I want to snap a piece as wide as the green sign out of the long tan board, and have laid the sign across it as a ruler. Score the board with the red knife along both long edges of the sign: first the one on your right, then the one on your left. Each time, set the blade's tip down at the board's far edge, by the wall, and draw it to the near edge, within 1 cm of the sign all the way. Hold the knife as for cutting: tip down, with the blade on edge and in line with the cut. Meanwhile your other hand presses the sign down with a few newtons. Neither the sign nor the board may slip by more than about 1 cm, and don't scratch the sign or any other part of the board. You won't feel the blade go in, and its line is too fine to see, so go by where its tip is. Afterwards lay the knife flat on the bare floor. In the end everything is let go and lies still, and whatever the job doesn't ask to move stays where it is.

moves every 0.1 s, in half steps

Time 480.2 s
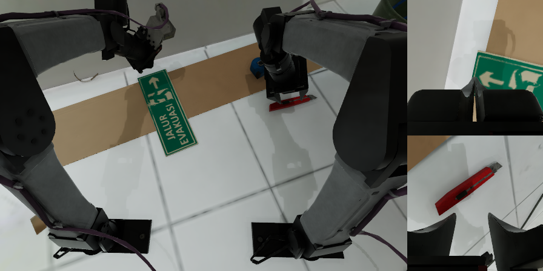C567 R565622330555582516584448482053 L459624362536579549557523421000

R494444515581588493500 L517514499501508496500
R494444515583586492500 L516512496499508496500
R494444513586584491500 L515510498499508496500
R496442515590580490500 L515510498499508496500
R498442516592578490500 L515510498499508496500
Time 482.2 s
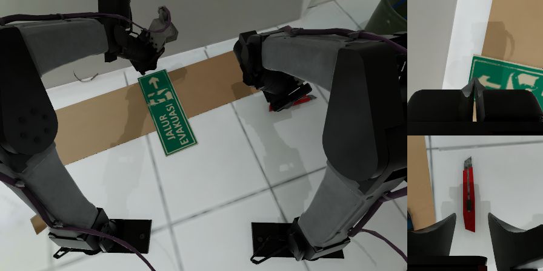C567 R563623330579559517523497403053 L461625362540579547555521419000

R501494502
R499494502
R499496502
R499496502
R499496502
R499496502
R499496502
R499496502
R499496502
R499496502
R498496501
R499496502
R499496502
R498496501
R499496502
R498496501
R496514501
R493530502
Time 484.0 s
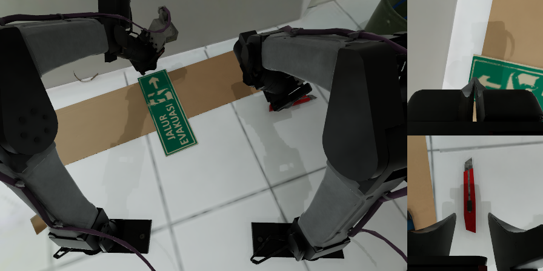C567 R563623331579559518523499403053 L461625362539579548555521419000

R490550499500498500500
R488570492
R491578481491496495500
R494578478489498495500
R501560475487498494500
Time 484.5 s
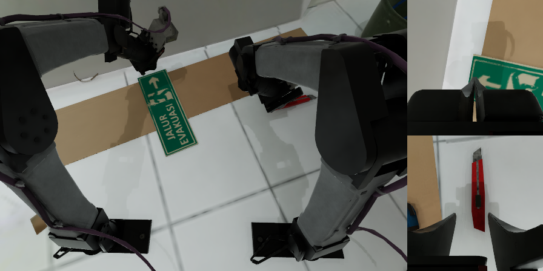C567 R561629334578559522525504403053 L461625362539579548555521419000

R502544478489500495500
R505538476489500495500
R505538476489500495500
R505538476489500495500
R504536478489500495500
R503530482491500495500
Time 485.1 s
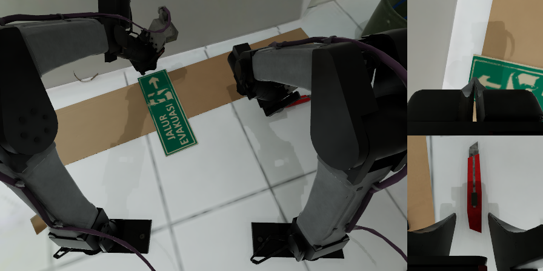C567 R561633332578559520525500403053 L461625362539579548555521419000

R503516490
R503504497
hold
hold
R502500501500500500460
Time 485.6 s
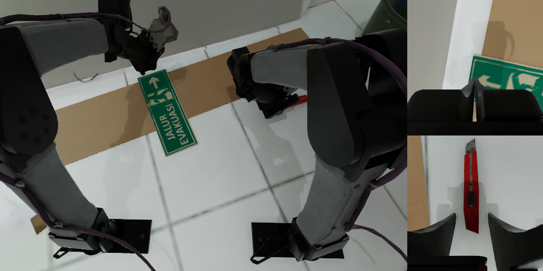C567 R561634331579559520525499403045 L461625362539579548555521419000

R502500501500500500460
R501500498500500500463
R501500498498500499476
R500500500498500499476
R500500500500500500476
R490460514509502507490 L500504500
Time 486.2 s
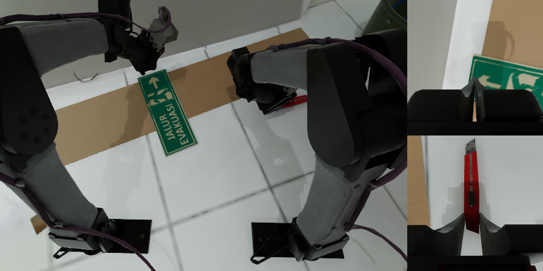C567 R561634331579558520525499403024 L461625362539579548555521419000

R482420526517502515490 L500508500
R446388531530504540490 L499516498498500499500
R412360540548506565490 L501520498496502499500
R386370530554504583490 L501522498496502501500
R371400516549500593490 L501522498
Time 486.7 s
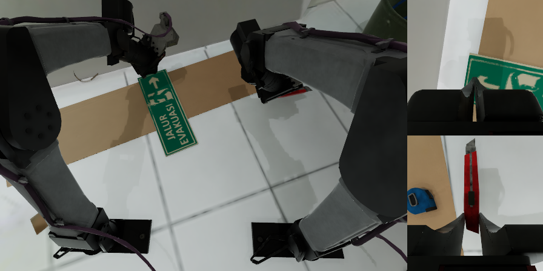C567 R551617333562572530520523405024 L461629361539580545555519419000

R361422507540490596490 L500518500498500499500
R356436495529480595490 L500518500498500499500
R358432496526464594490 L500518500
R360426496524450592490 L500516500498500499500
R361428492522434585490 L497514497496500501500
